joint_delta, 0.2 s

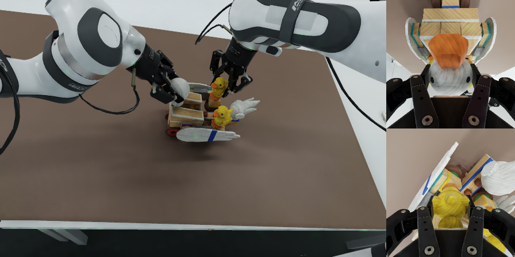R joints 13 6 6 -113 14 114 64, 511 -173 149, -15 18 -97, -77 -63 0, 49. L joints -14 2 -28 -124 -59 143 -87, 456 -46 187, 3 -71 -70, 100 4 0, 63. Camera 8 11 714, 52 -15 -84, -2 -99 16

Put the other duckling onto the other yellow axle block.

R500498500488505515523460 L500514501502506505503460
